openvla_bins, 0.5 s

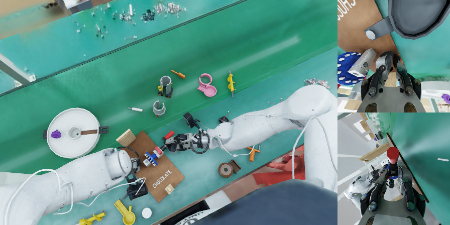R -1 133 861, -93 14 33, 34 62 70, 25. L -151 230 862, 10 27 96, -94 35 0, 0. Camera 910, 0 -33 -95

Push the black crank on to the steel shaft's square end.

128 129 128 142 116 133 86 96 106 99 132 121 138 23
